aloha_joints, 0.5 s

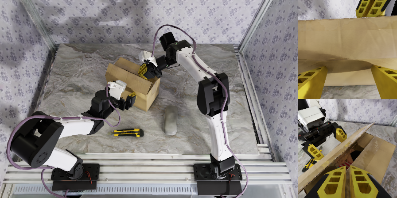R joints 23 130 119 -59 -59 -67, 399 27 190, -18 85 -49, 98 20 -1, 5. L joints -33 84 24 42 -1 0, 342 101 138, 83 -47 -30, -50 -87 0, 80. Camera -164 -9 923, 51 0 -86, 0 -100 0
[-0.578, 1.458, 0.425, 0.733, -0.026, -0.001, 0.86, 0.409, 2.273, 2.083, -1.032, -1.025, -1.169, 0.06]

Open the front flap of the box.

[-0.578, 1.458, 0.426, 0.733, -0.026, -0.001, 0.86, 0.409, 2.287, 2.084, -1.033, -1.025, -1.169, 0.05]
